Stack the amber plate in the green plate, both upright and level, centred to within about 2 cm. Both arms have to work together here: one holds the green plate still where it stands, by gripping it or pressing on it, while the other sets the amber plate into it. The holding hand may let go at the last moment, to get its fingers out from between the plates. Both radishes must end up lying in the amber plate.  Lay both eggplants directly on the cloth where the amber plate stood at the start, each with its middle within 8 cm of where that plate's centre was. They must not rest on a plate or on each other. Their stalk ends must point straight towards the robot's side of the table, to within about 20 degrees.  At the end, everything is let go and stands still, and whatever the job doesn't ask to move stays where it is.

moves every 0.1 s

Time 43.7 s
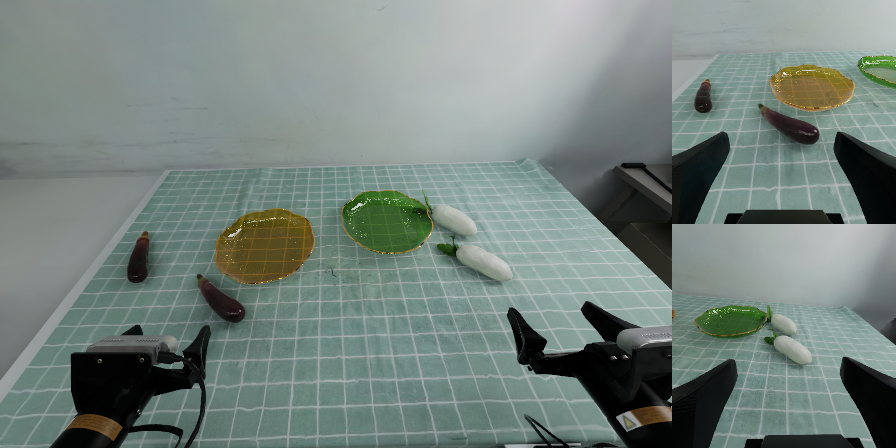C545 R577597293498523597599488505103 L430605290500541591600501499104

R499498501498500502460 L500499500499500499460
R499496502497500504460 L500498501497499499460
R497491505493501509460 L499495502494498497460
R496486507489502514461 L500490503492497496460
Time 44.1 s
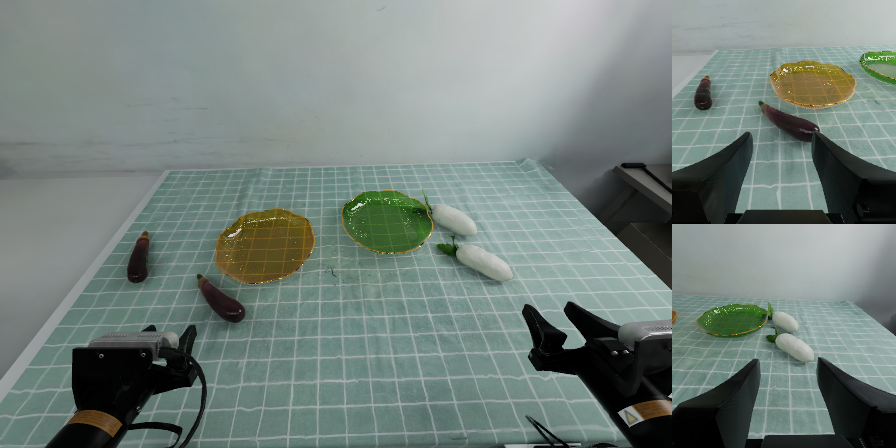C545 R577596294497528596600494504048 L430605290500545589600501500049

R495484511487503517475 L499487506489496494473
R493484513485504518491 L499486508487495493490
R492487516484504518500 L500487511486494491500
R491488519484505518500 L500488513485494490500
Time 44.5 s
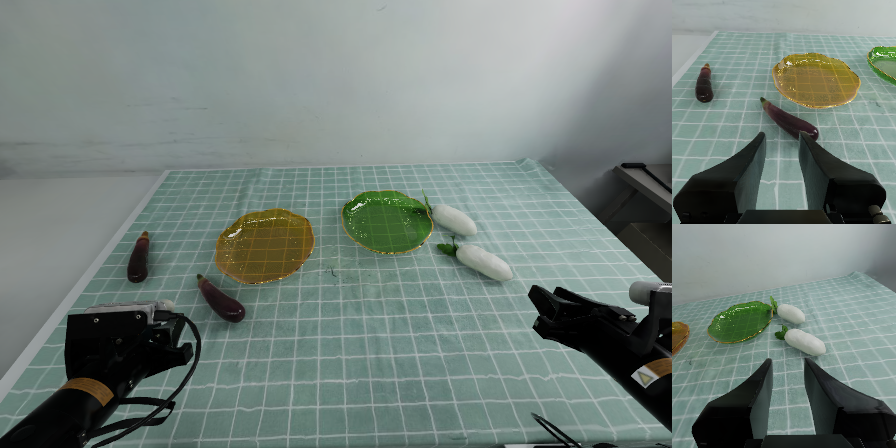C545 R575591298494543590599514499031 L430601293498557582600496505031

R490491522484505518500 L500490516485494490500
R490492524484506518500 L500492518485494490500
R489495526483507517500 L501494521486495490500
R487498528483507516500 L501496523486495489500
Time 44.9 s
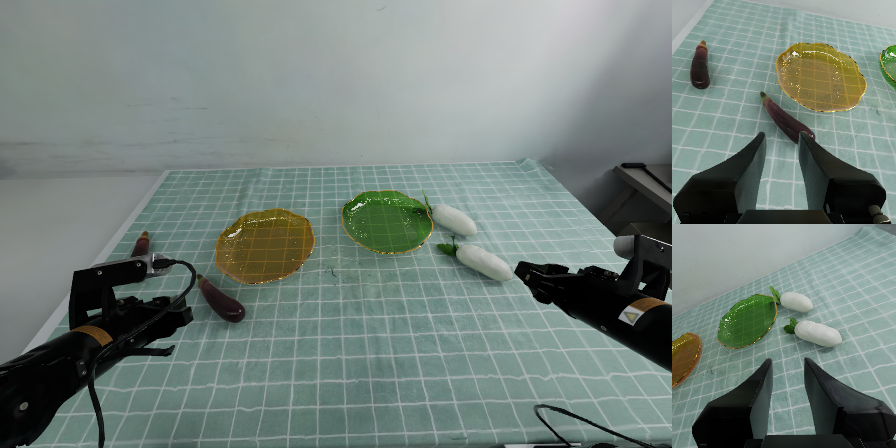C545 R571588306490557581594533488031 L429598299499571571598487514031

R486502530483508516500 L500498526487495489500
R486504531483508514500 L499500527487495489500
R485508532482508514500 L498503529487495489500
R484511533482509514500 L497505530487495489500
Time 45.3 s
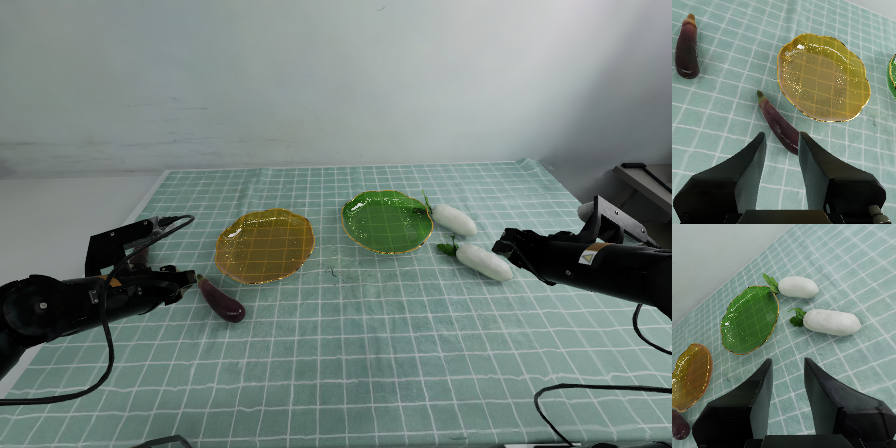C545 R566589317486570570585544472031 L428599308504580559595479523031

R482515533482510514500 L497509531487495488500
R481518533482510513500 L496511532487495488500
R480523532482510512500 L496514532488495488500
R480525531482510511500 L495516531489495488500
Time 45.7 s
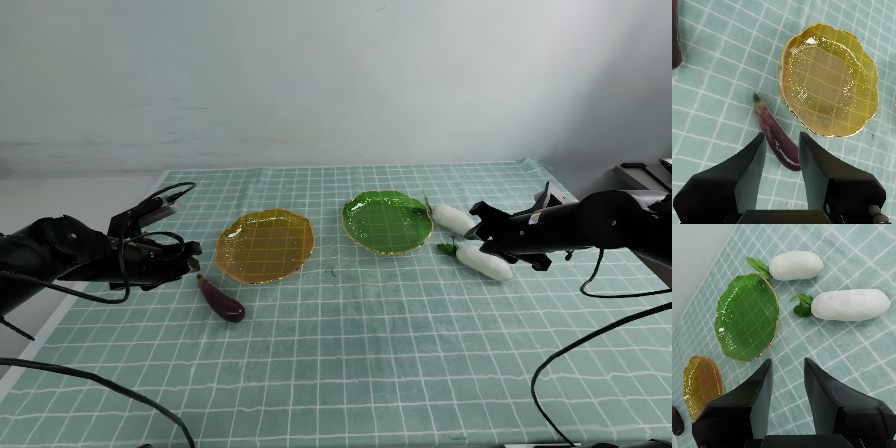C545 R560596328483581555574548453031 L426604318511588546590472533031

R485519521487507508500 L497511522492497491500
R485521519487507507500 L497513521493497491500
R484523519487507507500 L497515521493497490500
R485522518488507507500 L497514520493497491500
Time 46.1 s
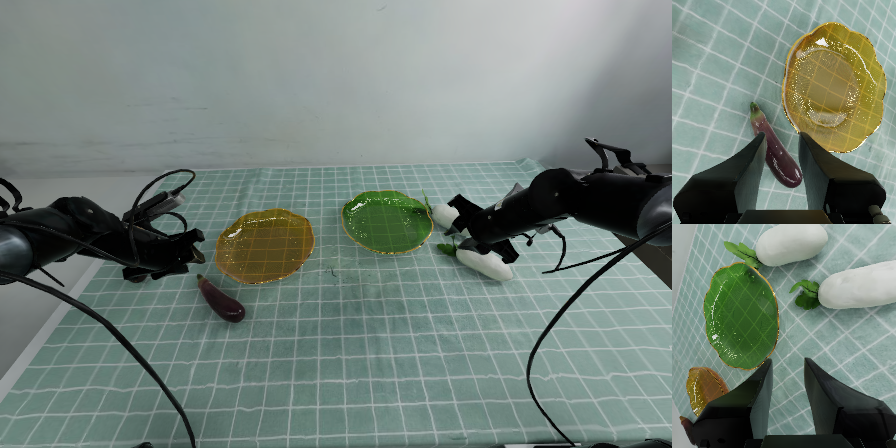C545 R556603335480587545565546440031 L424609326517590539586467539031

R487521515489506506500 L498512516494497492500
R489518512491505504500 L499509512496498494500
R490516510492505503500 L499507510497498495500
R491514508493504503500 L499506508497499495500
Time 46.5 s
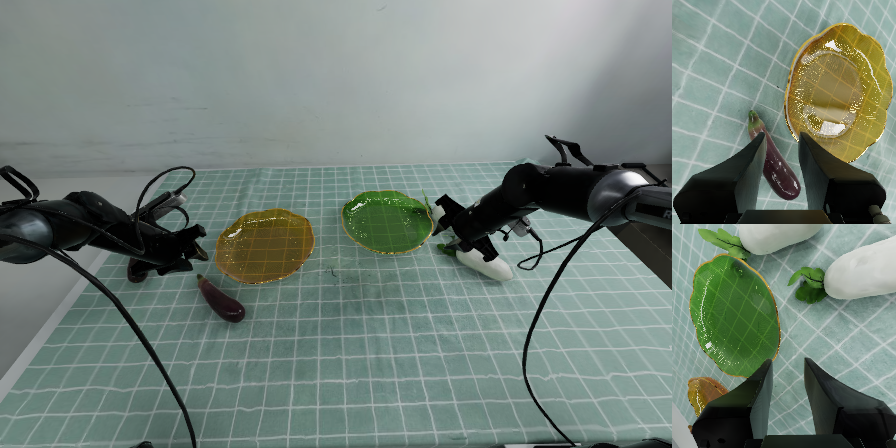C545 R552609339478590538559543431031 L422613330521591535583464543031

R493512506494503502500 L500504507498499496500
R494510505495502502500 L501503506498499496500
R496507503496501501500 L502501504499500497500
R496506503496501501500 L501501504499499497500
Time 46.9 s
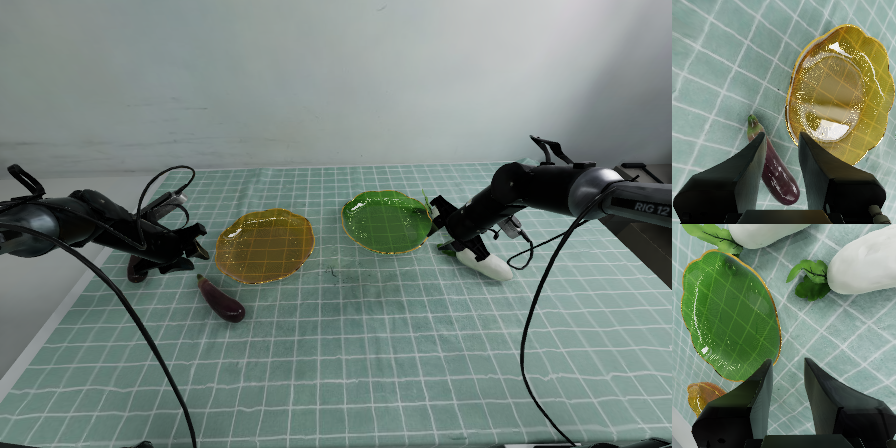C545 R551612341478591535556541428031 L422614331523591534582463544031

R496507503496501501500 L501502504499499497500
R495508504496502502500 L501503505498499497500
R495508503496501501500 L501502504498499497500
R496505502497501501500 L502501503499499497500
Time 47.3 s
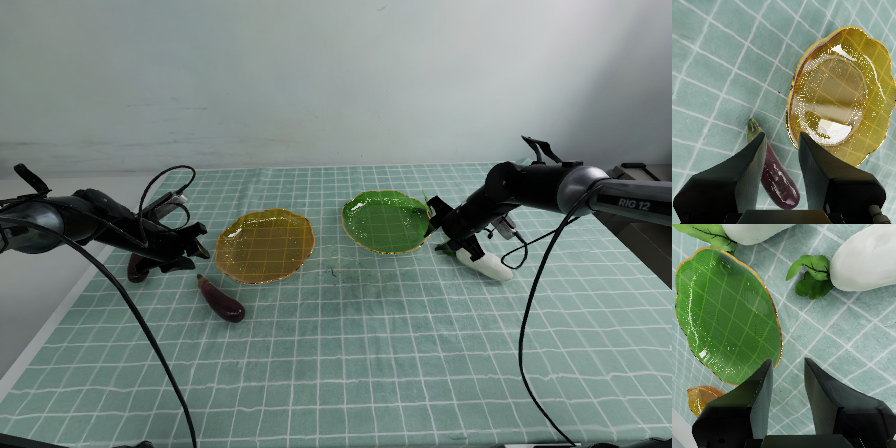C545 R550614342477592532554539426031 L421615332523592533581463545031

R497503500 L502500502
R498502500 L502499501
R499502500 L502499501
R499502500 L502499501
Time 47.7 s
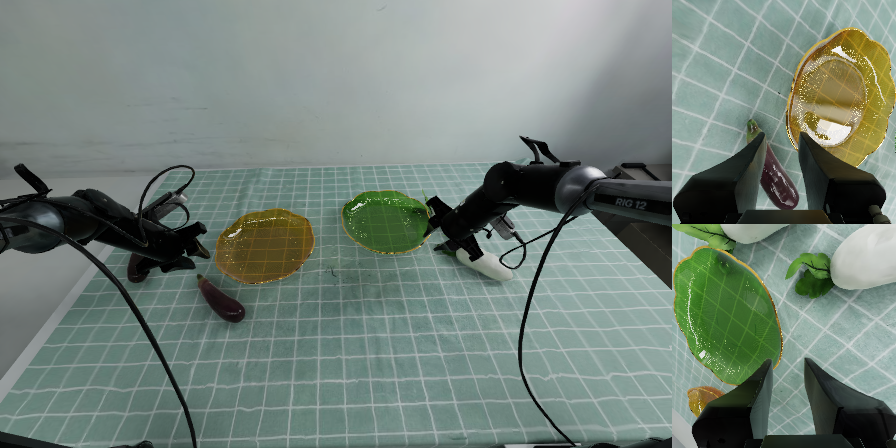C545 R549614342477592532553539425031 L421615333524591533581462546031

R499502500 L502499501
hold
hold
hold
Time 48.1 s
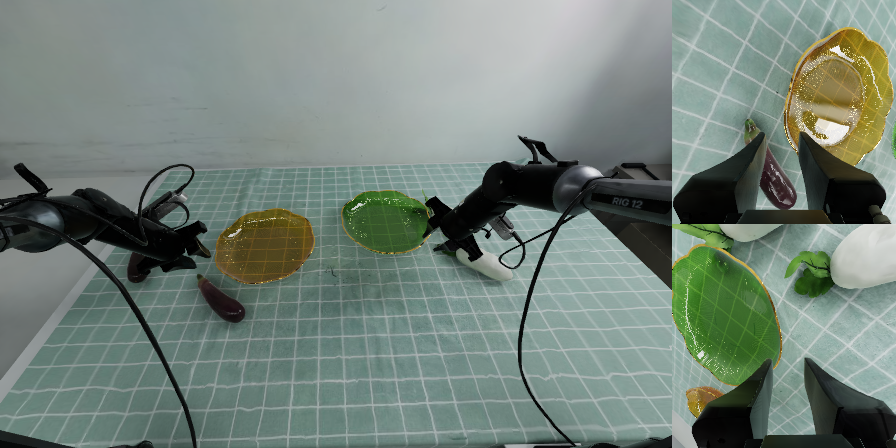C545 R549615342477592531553538425031 L422615333525591533580461546031

hold
hold
R498506504 L501506504
R495512508 L503512509
R493518512 L505518512
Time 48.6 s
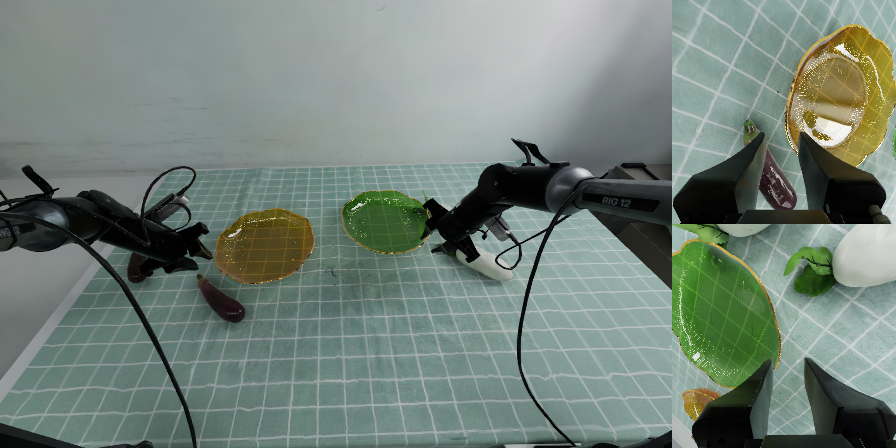C545 R549616342477593529554537424031 L422617333526591531579461547031

R494519514502499500500 L505519514
R495516513 L505517514
R496513512 L504514513
R496510510 L503511511
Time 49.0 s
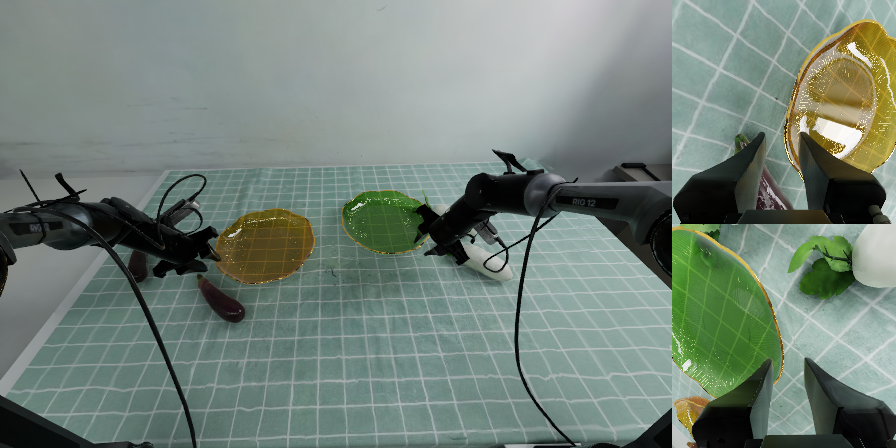C545 R547624346477593529554537424031 L424624337526591531579461547031

R497508509 L502508509
R497506507 L502507508
R498506507 L503507507
R498506507 L503507507
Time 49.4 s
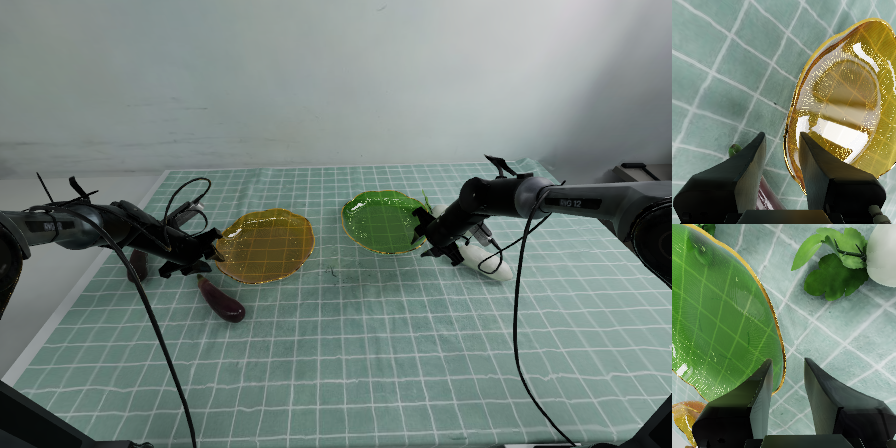C545 R546626347477593529554537425031 L424626338526591531579461547031

R498506507 L503507507
R498504506 L502505505
R499501504 L501502504
R500499504 L501500503
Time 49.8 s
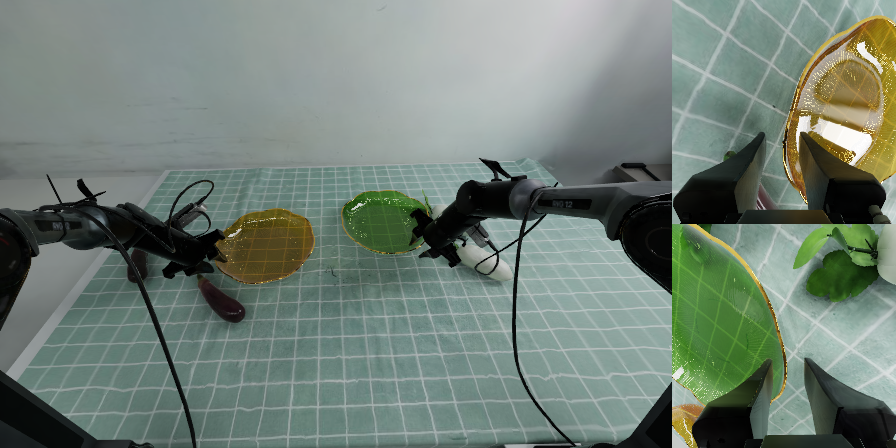C545 R545628348477593529554537425031 L425628339526591531579461547031

R500498503 L500500503
R500498503 L501500503
R500499503 L500500502
R500499503
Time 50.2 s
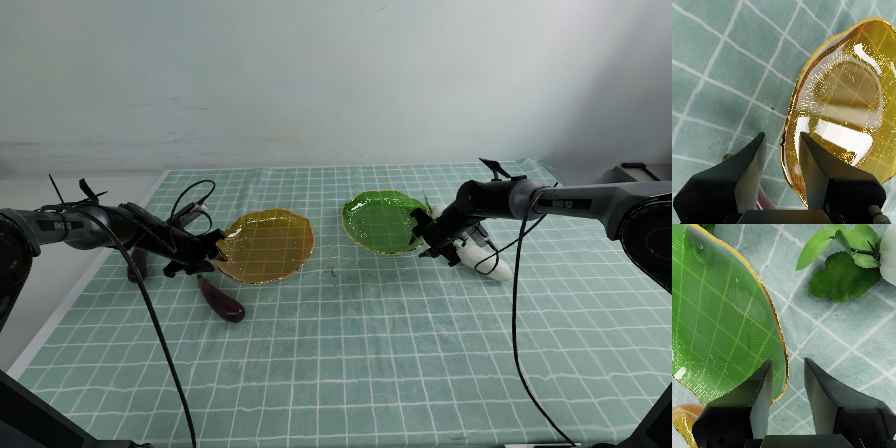C545 R545628348477592530554538425031 L425628340526591532580461546031

hold
hold
hold
hold
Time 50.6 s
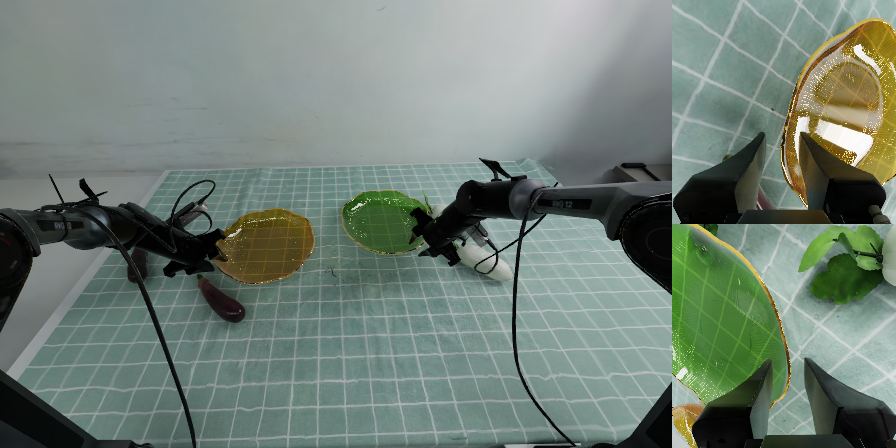C545 R545628348477592531554539425031 L425628340525591532580461546031

R500500500500500500475 L500500500500501500470
R500500500500500500475 L500500500500501500470
R500500499499500500489 L501500500500500500484
L500500500
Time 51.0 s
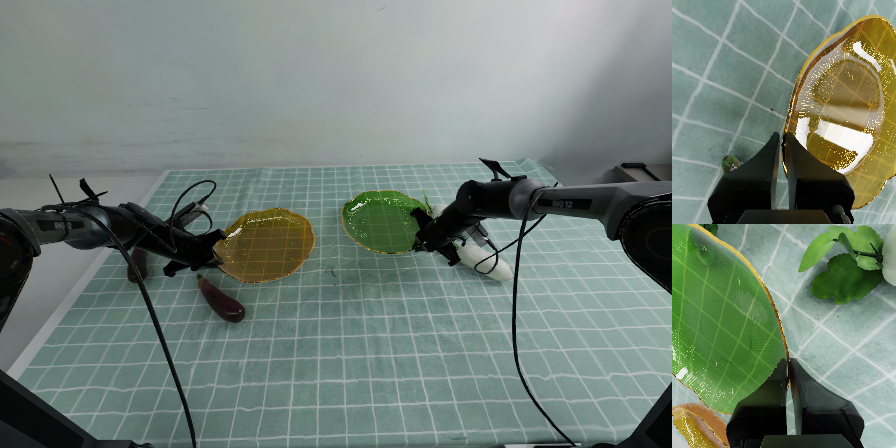C545 R545628348477592531554539425004 L425628340525591532581462545005

hold
hold
L501495500
L501489500
L508477503
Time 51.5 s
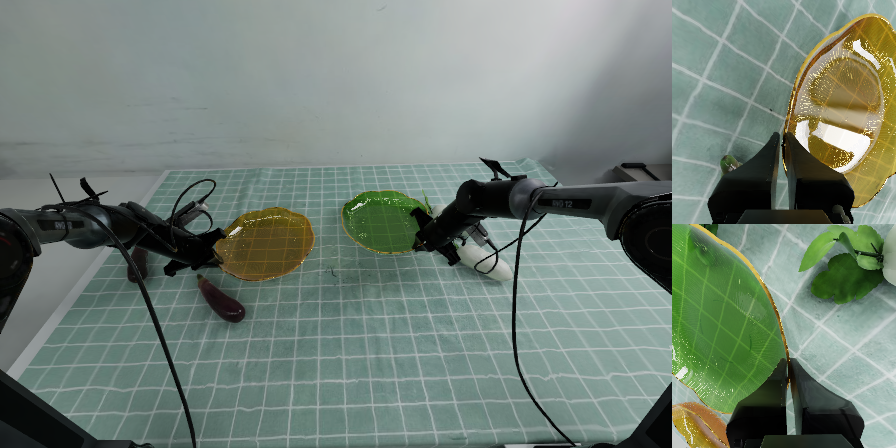C545 R545628348477592530554538425004 L425628340525591532580462546005

L515466505500501500496
L516466505
L523470509501503500496
L530476512500503500496
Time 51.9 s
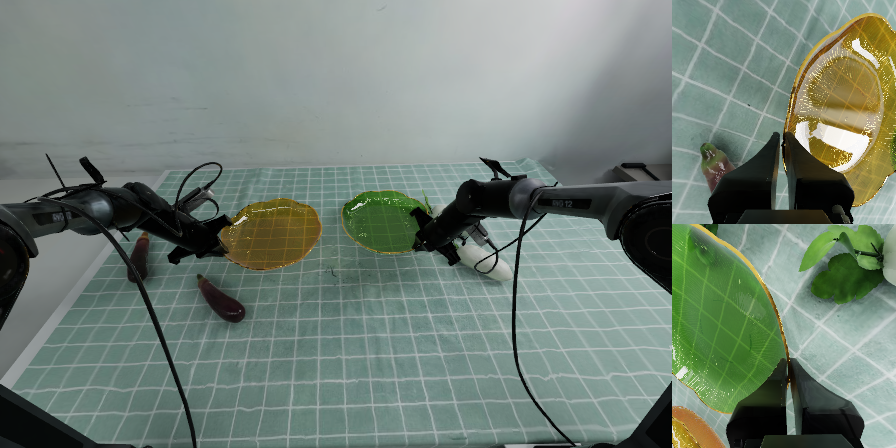C545 R545628348477592530554538425004 L431620343526591531581462545005

L536477515501503500496
L539483516501503500496
L539489516500503500496
L539493516499503501496
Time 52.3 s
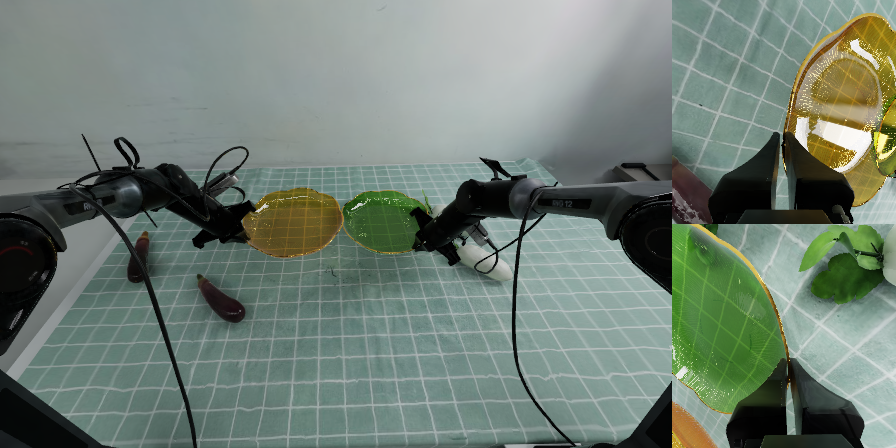C545 R545628348477592530554538425004 L445615349527591530582461542005

L528495511
L528495512500502501496
L531494514501503500496
L537493517501503500496
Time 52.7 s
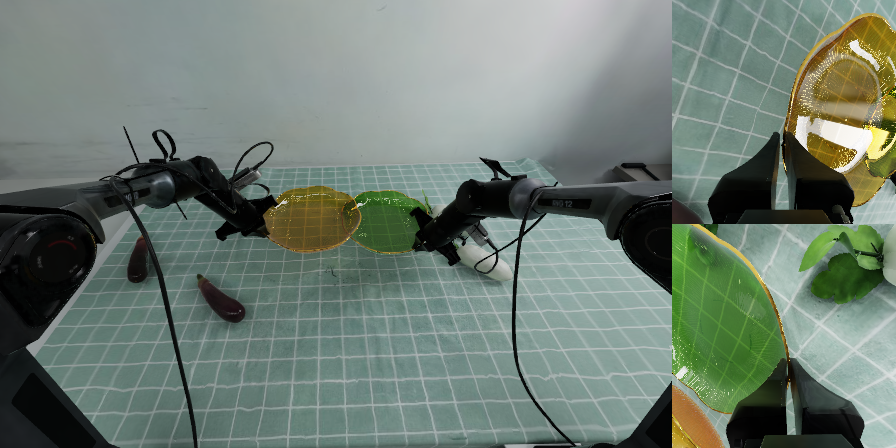C545 R545628348477592530554538425004 L455616353528592529584462539005

L529493513
L529494513501502501496
L531494515501502501496
L536494518501503501496
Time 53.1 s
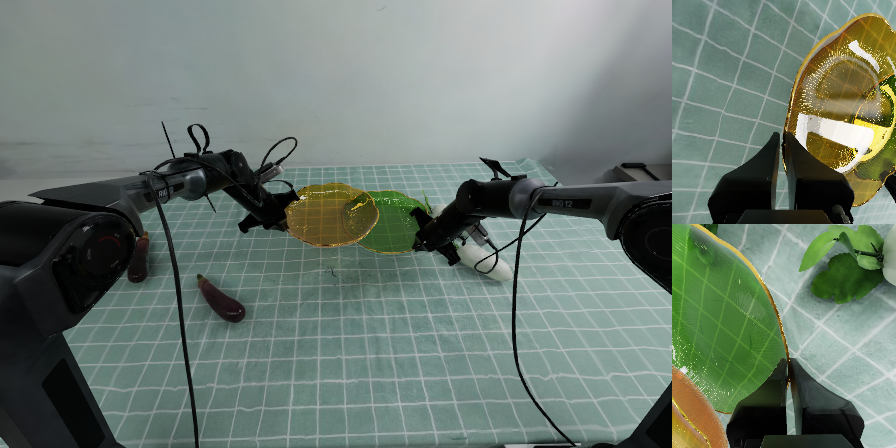C545 R545628348477592530554538425004 L466616358528592527585463537005

L528493513
L528493513502502500496
L531494515502502500496
L537493518
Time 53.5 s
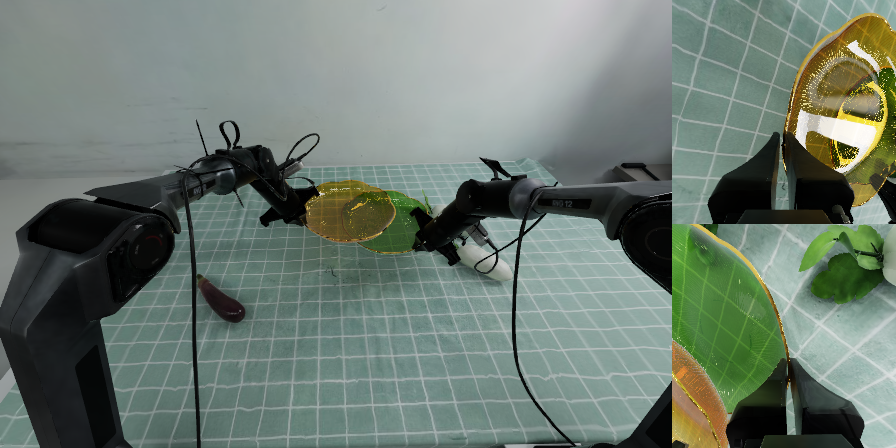C545 R545628348477592530554538425004 L477617362529592526586463534005

L529493514502502500496
L526494512
L523494512501502501496
L521494512
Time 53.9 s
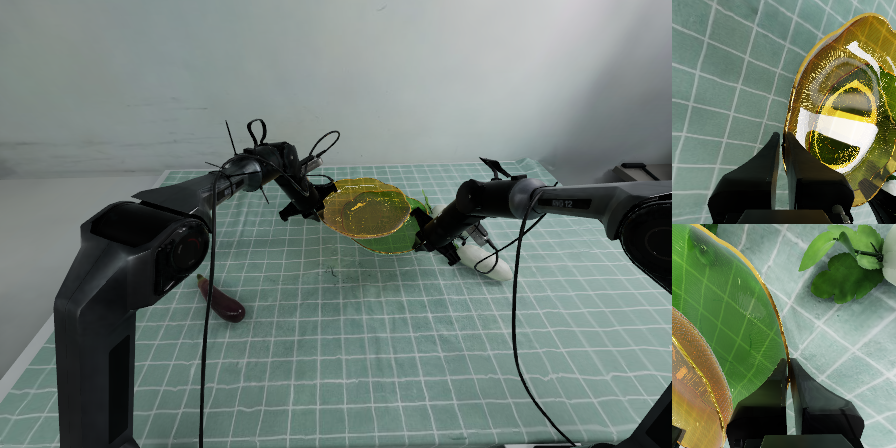C545 R545628348477592530554538425004 L487617367530592526587463532005

L519493510
L515494508501501500496
L512494507
L507494504
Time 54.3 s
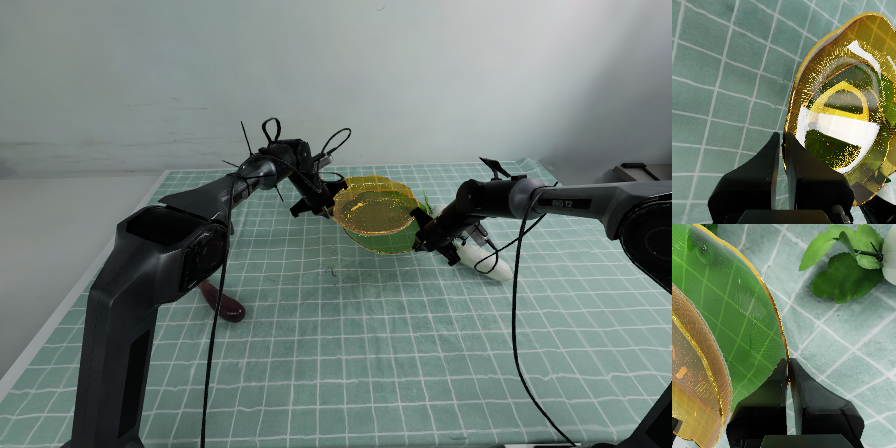C545 R545628348477592530554538425004 L492618369530592525587462532005

L506495503
L506495503501501501496
L507495504
L507495503
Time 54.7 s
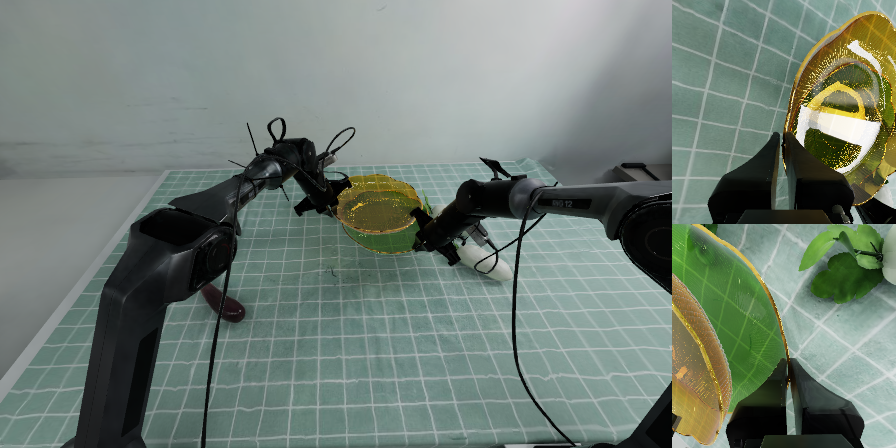C545 R545628348477592530554538425004 L495618370531592525587462531005

L507495503
L505495502
L502495501
L500495501
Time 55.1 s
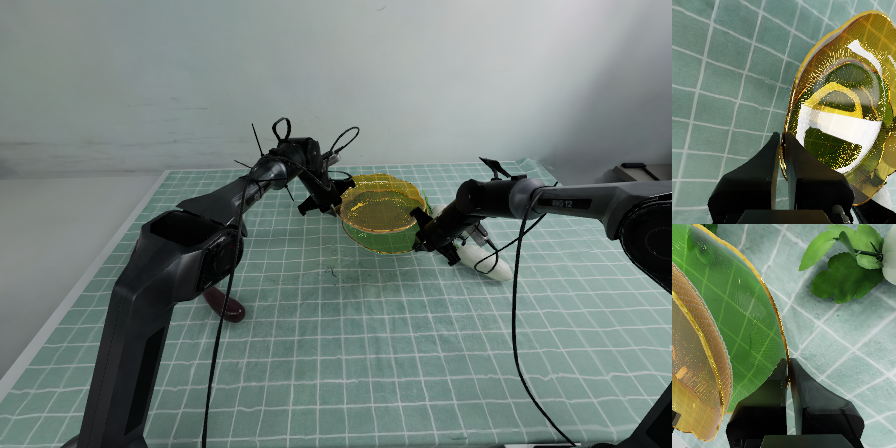C545 R545628348477592530554538425004 L496618371530592525587463531005

L499495501
L499495501
L499495500
L499496500
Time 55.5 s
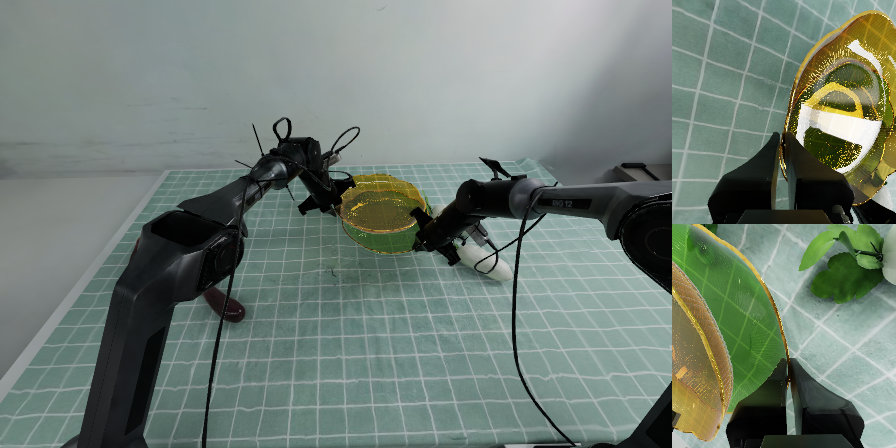C545 R545628348477592530554538425004 L496618371530592525588463531005

L499496500
L499496500
L499497500
L499497500
L499497500
L499498501
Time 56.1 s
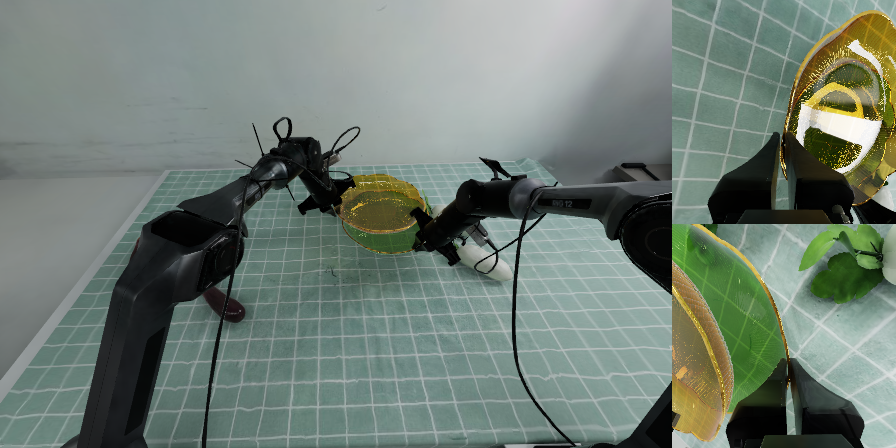C545 R545628348477592530554538425004 L496618371529592525588464531005

L500498501
L500498501
L500498501
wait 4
L502501500
L504503499
L506505499
L507505499
L508506499
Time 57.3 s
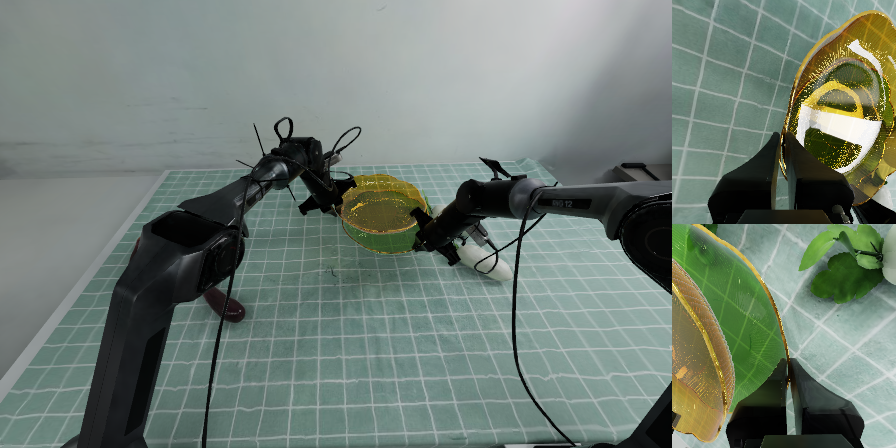C545 R545628348477592530554538425004 L497617370530592525588463531005

L508508498
L509510498
L508511498
L508511499
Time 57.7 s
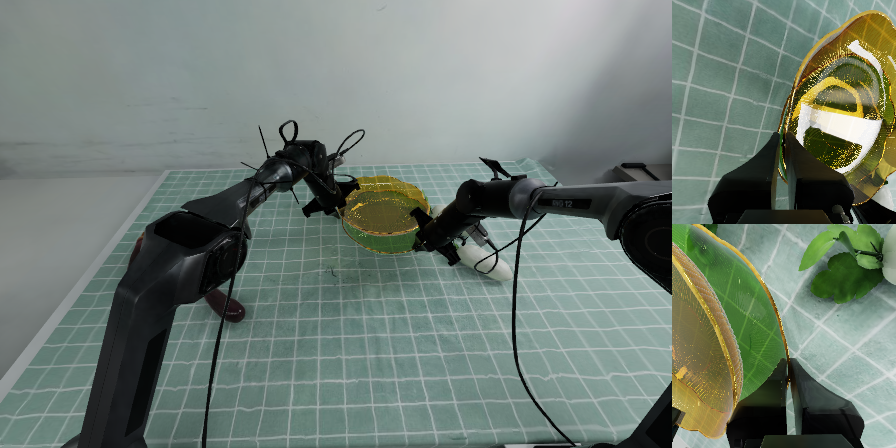C545 R545628348477592530554538425004 L499619370530592525588463531005

L508512499
L508513499
L506513499
L504516499
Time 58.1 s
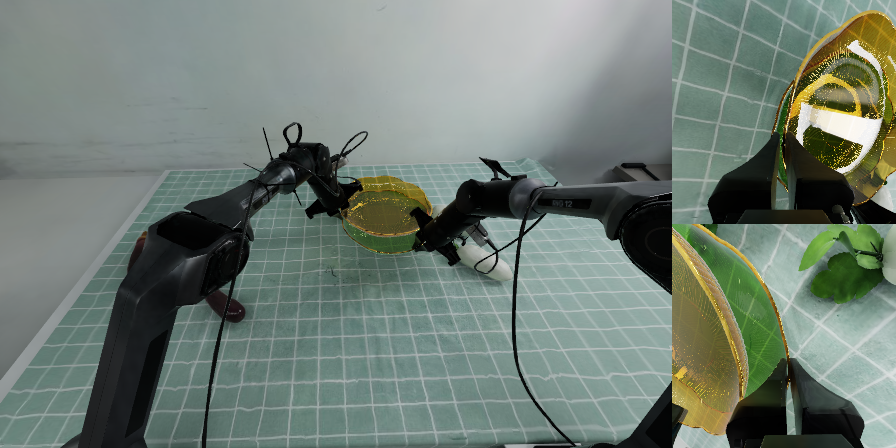C545 R545628348477592530554538425004 L501619369530592526588463530005

L502518499
L500500500500500500496
L500500500
L500502499
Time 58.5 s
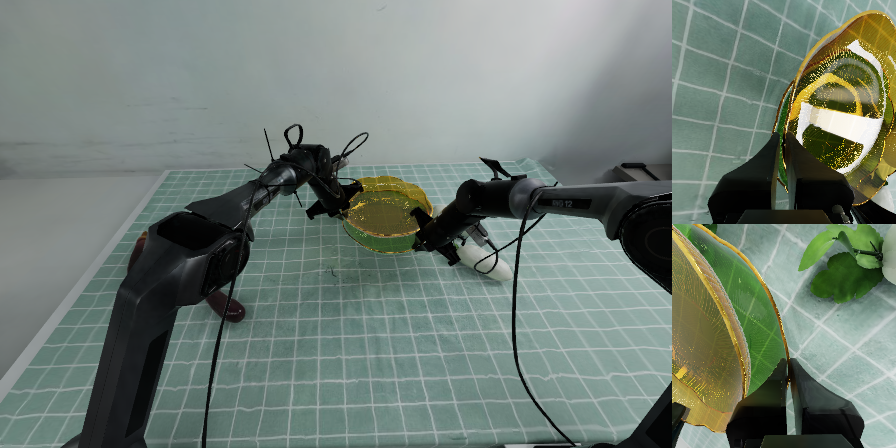C545 R545628348477592530554538425004 L501620369530591527588462530005

hold
L500502500
R501500500501499500510 L500502500
R501500500500499500510 L500502500
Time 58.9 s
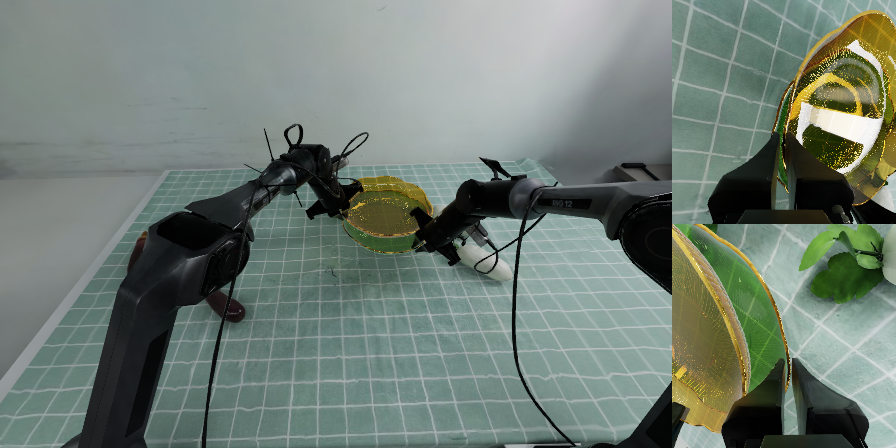C545 R545628348477592530555538425010 L501620369530592527588462530005

R502494498500500500506 L500502500
R503488496 L500503500
R506477492 L502504498
R508470491 L502505497
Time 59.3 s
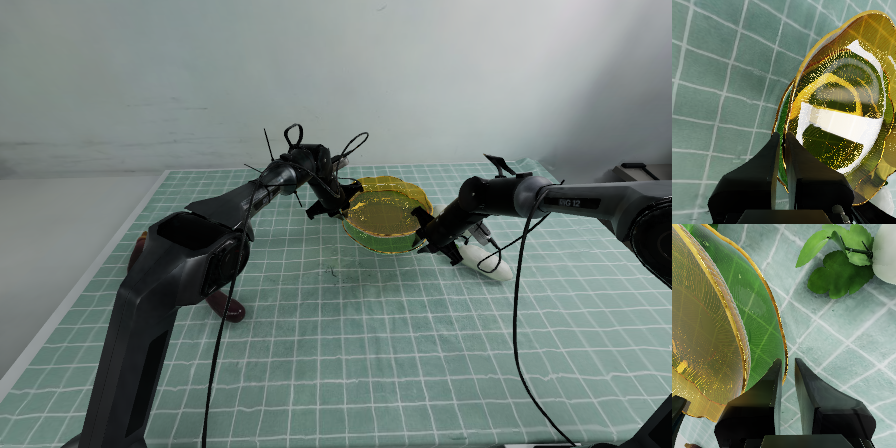C545 R545624347476593529555538425013 L501620369530592527588462530005

R509469491 L503506496
R509476492 L503506496
R508480493 L504507495
R508483494 L504509493
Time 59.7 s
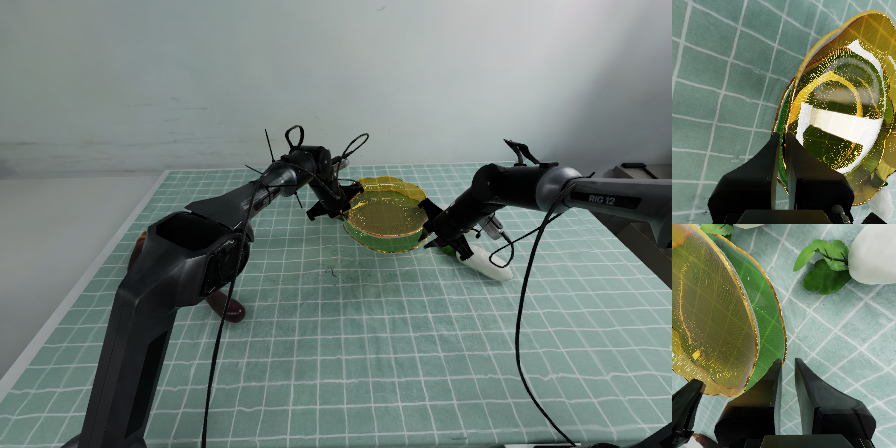C545 R547617344475592529554538425013 L501620369530591527587462531005

R507484495 L505509492
R506489497 L504509494
R505492499 L503510494
R505495500 L503511494499501502496
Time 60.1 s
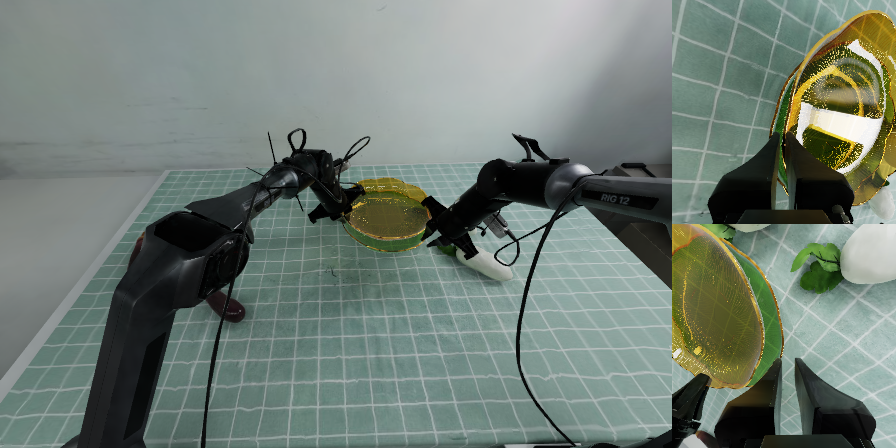C545 R547615343476593529554538425013 L502621368531591528587461531005

R504495501 L503511494
R504495501 L502513494
R504495501 L502516494
R503496501 L501516494
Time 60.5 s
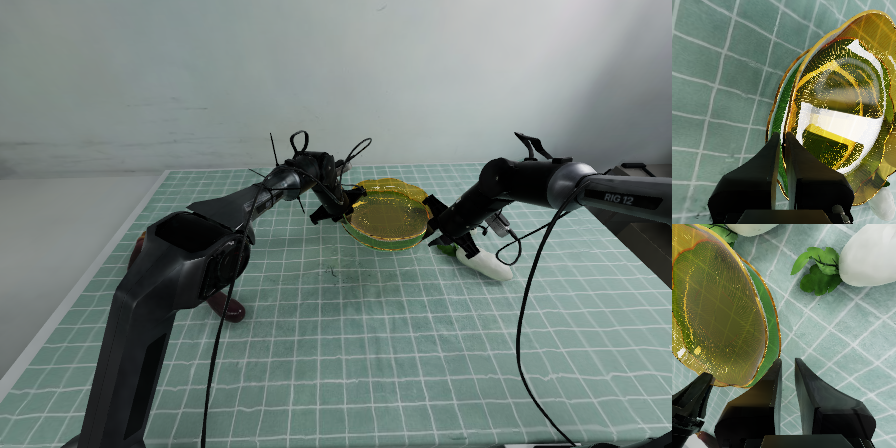C545 R548614343476592530554538425013 L503622368531591528587461530005

R502498500 L501516494
L500514494498502502496
L500513493498502502496
L500513493497502502496
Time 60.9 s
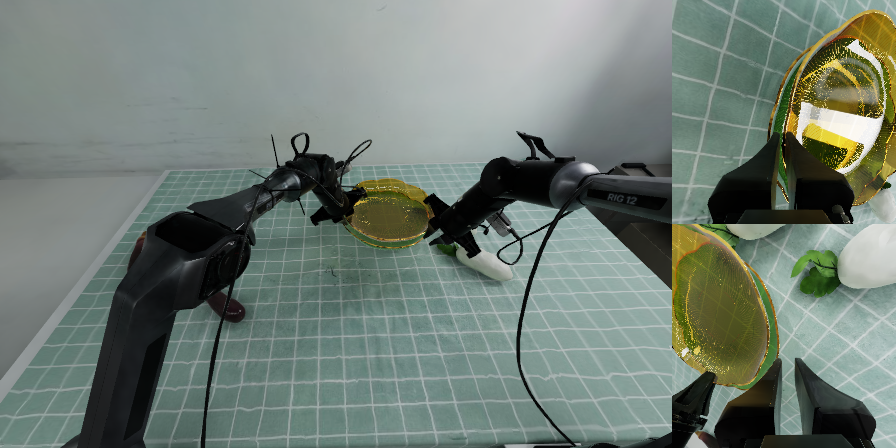C545 R548614343476592530554538425013 L503622368531591529587461530005

L499513493497502502496
L499512493497502502496
L499511494498502502496
L500509495
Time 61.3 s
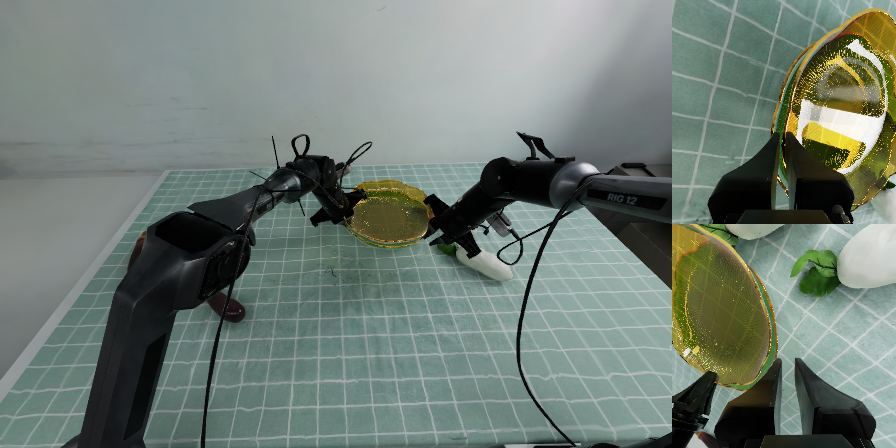C545 R548614343476592530554538425013 L503623367531591528587461530005

L500508496
L500507496
L500505496
L500505497
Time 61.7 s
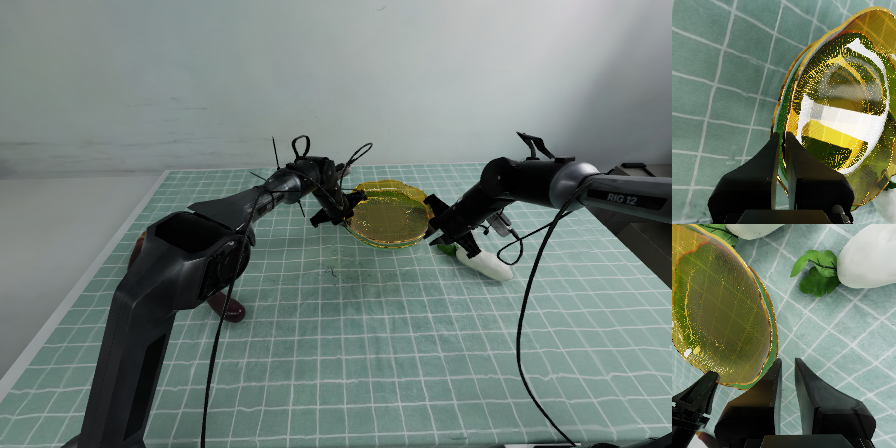C545 R548614343476592530554538425013 L503624367531591528587462529005

L500505497
L500504498
L500503498
L500503498
L500503498
L500503499
L500502499
L500502499
L500502499
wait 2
L499501498
L498501496
L496500493
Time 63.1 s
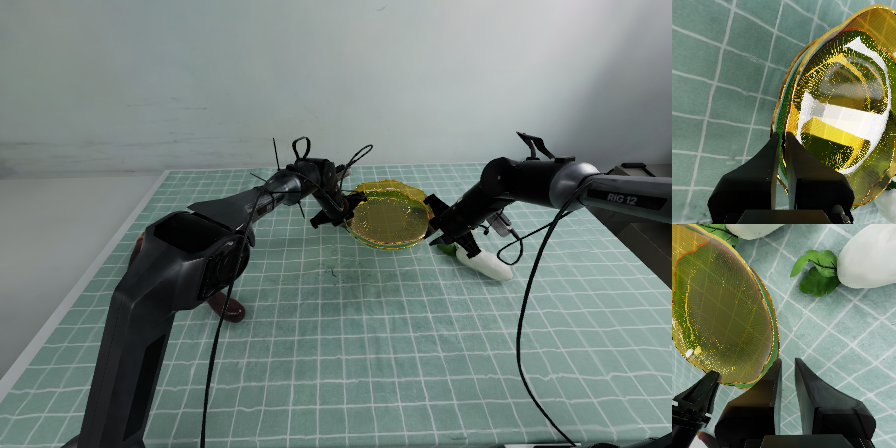C545 R548614343476592530554538425013 L503624367530591528588462529005

L495500491
L495498493
L494497495
L494496495
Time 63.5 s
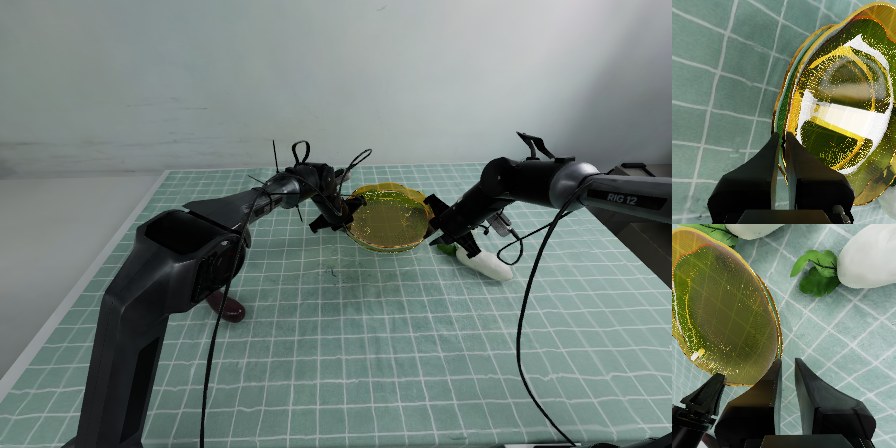C545 R548614343476592530554538425013 L503626364531591528587462530005

L494495497
L495495499
L496495500
L496495500
L496495500
L496495500
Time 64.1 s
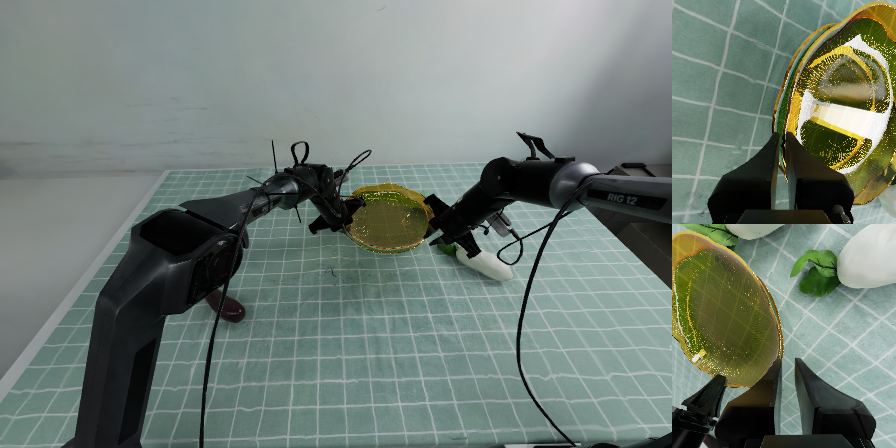C545 R548614343476592530554538425013 L503625363531591528587462530005

L496495501
L496496501
L497496501
L497496501
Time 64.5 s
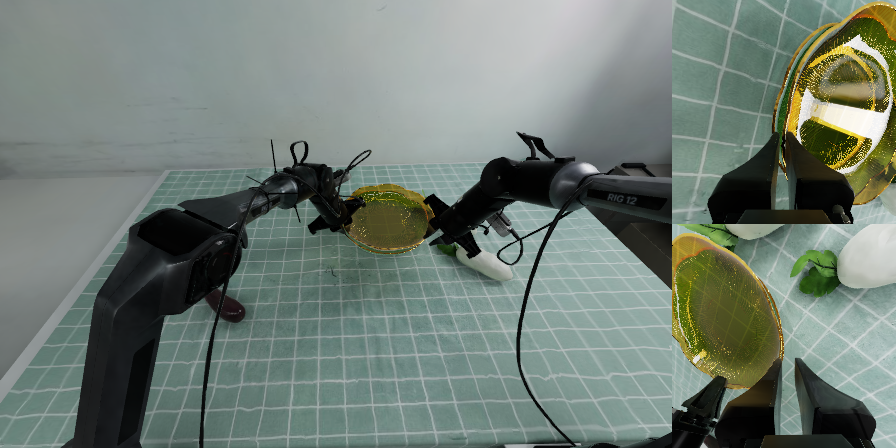C545 R548614343476592530554538425013 L502625363530591527588462529005

L498497502
L499497502
L500498502
L500498502
L500498502
L500498502
L500498501
L500498501
L500498501
L501499501
L501499501
L501499501
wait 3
L500497501
L499495501
L497495499
L495495499
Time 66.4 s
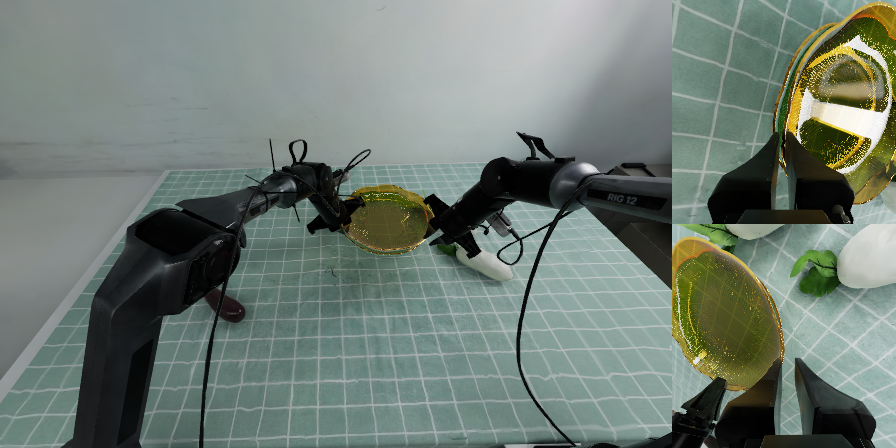C545 R548614343476592530554538425013 L501625362530592526588463529005

L496496499
L497497500
L499497502
L501495503
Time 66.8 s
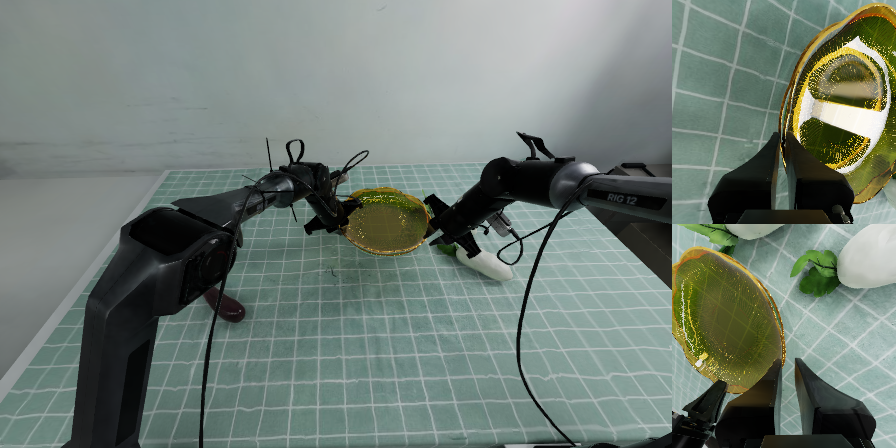C545 R548614343476592530554538425013 L500625361529592525589464529005

L502495503
L502496503
L502496502
L501496502
L501496502
L501496503
L502497503
L501497502
L501497502
L501498502
L501498502
L501498502
L501498502
L501498502
L501499501
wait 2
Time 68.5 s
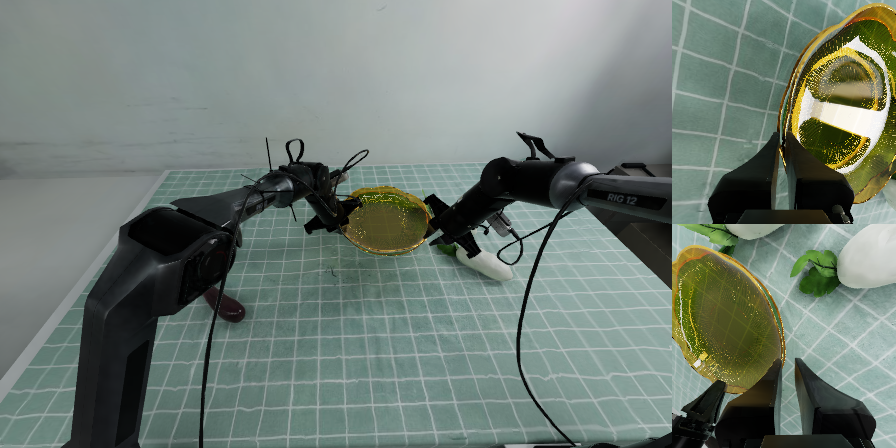C545 R548614343476592530554538425013 L500625361530592526589463529005

hold
hold
R501499500501498499540 L500499500499499500540
R502499500501497499540 L500499500500499500540
